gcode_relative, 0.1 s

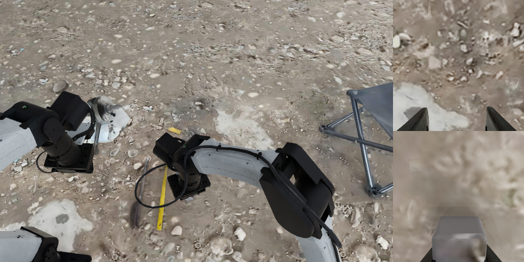R 232 18 23, 9 8 -99, 50 -87 -2, 27. L 213 292 139, 16 1 -99, 6 -100 0, 41. Camera -132 -50 787, 61 7 -79, 11 -99 0

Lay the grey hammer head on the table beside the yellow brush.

T1 G91 G1 X0.3 Y0.2 Z-3.6 A-0.1 B0.0 C-0.1 S0.0
T2 G91 G1 X0.0 Y0.0 Z0.0 A0.0 B0.0 C0.0 S41.9
